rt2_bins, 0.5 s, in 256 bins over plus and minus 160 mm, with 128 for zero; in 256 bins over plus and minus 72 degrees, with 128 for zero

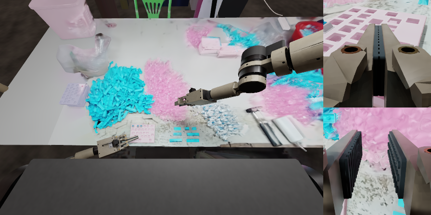R 419 -84 138, 24 48 -85, 10 -88 -47, 20. L 269 147 24, 36 -91 -20, -93 -37 0, 0. Base. Head 0 66. Camera 172 2 640, 41 1 -91, 0 -100 -1

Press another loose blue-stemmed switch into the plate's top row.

0 135 73 85 107 152 61 185 128 128 128 128 128 128 255 128 128 128 128 128
